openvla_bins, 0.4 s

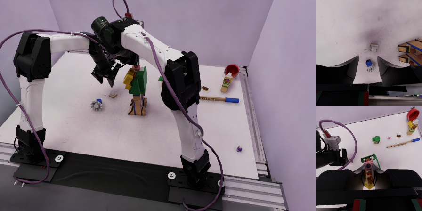R -92 -178 824, 29 -13 95, 93 26 -25, 18. L -256 -116 1024, 16 46 87, 89 32 -33, 61. Camera 727, 0 -70 -71

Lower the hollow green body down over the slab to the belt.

127 131 130 125 128 126 10 136 134 126 124 133 135 169
